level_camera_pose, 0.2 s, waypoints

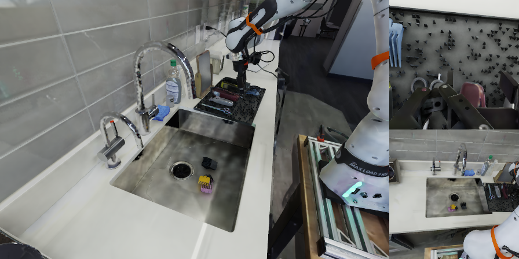R 289 438 953, 27 95 -14, -36 -3 -93, 62. Camera 688, 3 60 80, 100 -5 0
R572609488527595486464497407062

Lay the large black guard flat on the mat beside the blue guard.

R570607476525596488463498407067
